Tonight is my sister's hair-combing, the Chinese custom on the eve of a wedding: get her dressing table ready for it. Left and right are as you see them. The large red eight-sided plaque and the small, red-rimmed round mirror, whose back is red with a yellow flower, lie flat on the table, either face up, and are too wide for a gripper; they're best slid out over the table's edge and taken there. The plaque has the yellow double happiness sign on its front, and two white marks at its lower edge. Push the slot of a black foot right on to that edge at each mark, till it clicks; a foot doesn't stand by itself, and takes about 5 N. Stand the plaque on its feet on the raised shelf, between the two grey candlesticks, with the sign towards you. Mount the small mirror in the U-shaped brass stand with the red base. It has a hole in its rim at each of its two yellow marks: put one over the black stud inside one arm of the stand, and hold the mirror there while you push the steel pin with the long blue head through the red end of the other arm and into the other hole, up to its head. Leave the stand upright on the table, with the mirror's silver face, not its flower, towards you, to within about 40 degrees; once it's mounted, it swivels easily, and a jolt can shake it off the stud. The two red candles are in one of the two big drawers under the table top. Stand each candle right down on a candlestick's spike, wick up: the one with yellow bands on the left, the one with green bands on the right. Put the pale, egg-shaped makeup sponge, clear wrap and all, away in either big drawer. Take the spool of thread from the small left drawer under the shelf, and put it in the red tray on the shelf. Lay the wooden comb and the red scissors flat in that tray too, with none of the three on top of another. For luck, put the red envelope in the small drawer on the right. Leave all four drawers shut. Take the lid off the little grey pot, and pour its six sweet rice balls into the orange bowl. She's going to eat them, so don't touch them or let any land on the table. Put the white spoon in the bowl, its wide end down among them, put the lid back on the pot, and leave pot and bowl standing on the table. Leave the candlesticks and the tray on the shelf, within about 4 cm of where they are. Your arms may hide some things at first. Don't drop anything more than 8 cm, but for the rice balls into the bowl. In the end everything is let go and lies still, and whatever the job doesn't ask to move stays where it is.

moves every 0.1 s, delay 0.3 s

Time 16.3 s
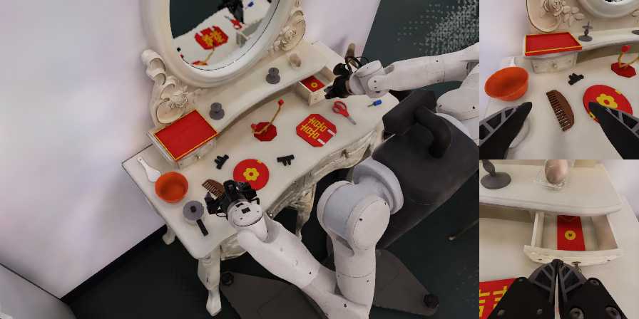C558 R580787503459576550577500563000e680711464 L487777396469559574592498540083e571763309

R499508498502499502500
R500508499501500501500
R501507501502501501500
R500506501502500502500
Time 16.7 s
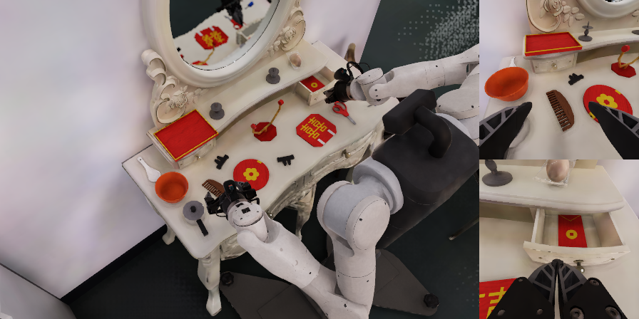C558 R580790502456572553577500564000e680712463 L487777396469559574592498540083e571763309

R501507500502500502500
R501507501
R501507501502500501500
R500506501502500502500
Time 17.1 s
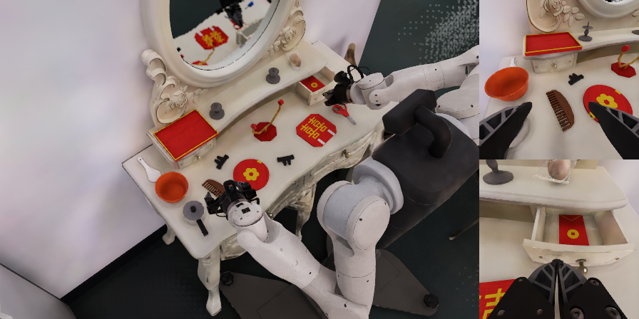C558 R580792502454570555577500564000e680713463 L487777396469559574592498540083e571763309

R501507500502500502500
R500507501
R501507500502500501500
R500505500
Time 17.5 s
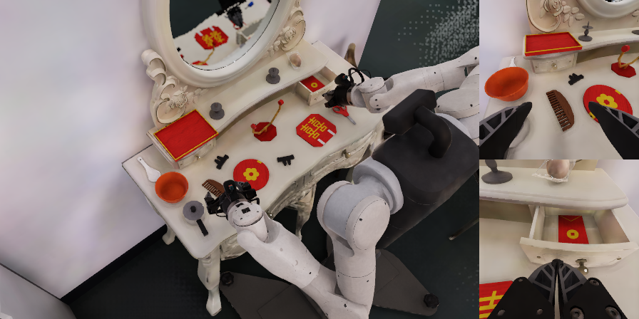C558 R580793503452566557577500564000e680714463 L487777396469559574592498540083e571763309

R501504499
hold
hold
hold
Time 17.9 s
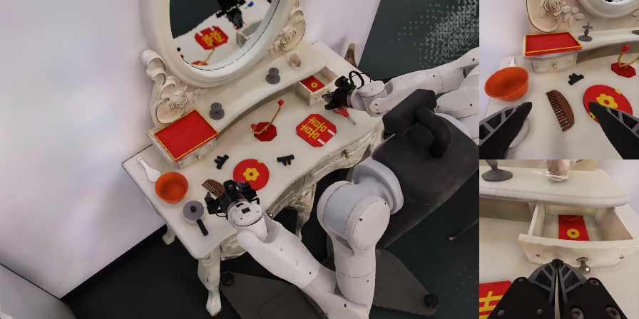C558 R580795503451564559577500564000e679715463 L487777396469559574592498540083e571763309

hold
R497501505
R493501510
R489499513
R489498513
R489498513
R489497514
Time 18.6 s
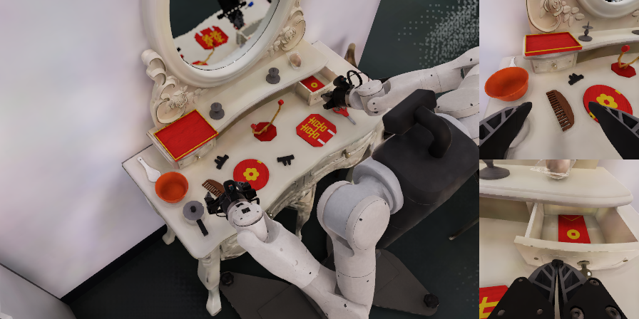C558 R578796505451565559577500564000e678716464 L487777396469559574592498540083e571763309

R489497514
R490497513
R491497512
R492497511
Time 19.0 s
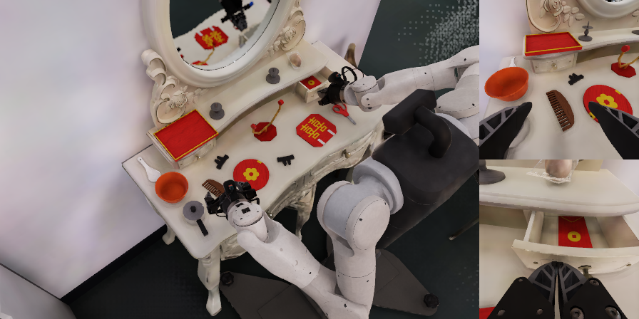C558 R574796509451565558577500564000e675717466 L487777396469559574592498540083e571763309

R492497510
R493496509
R493496509
R493497508
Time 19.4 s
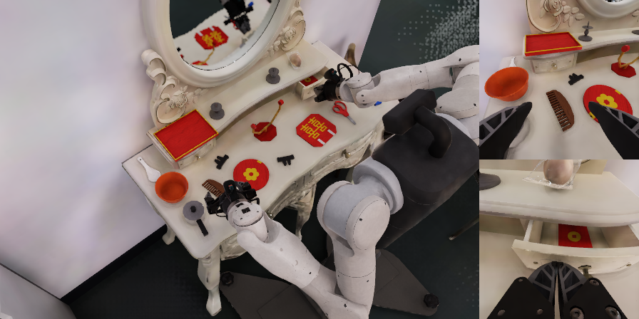C558 R571796513451565559577500564000e672718467 L487777396469559574592498540083e571763309

R494497508
R495497507
R495497506
R495497506
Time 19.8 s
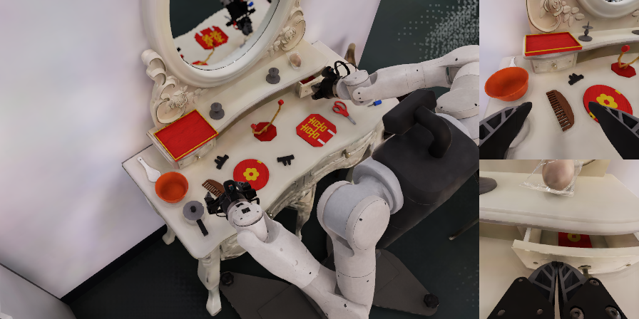C558 R570796515451565559577499564000e670719467 L487777396469559574592498540083e571763309

R495497506
R495497506
R495497506
R495497506
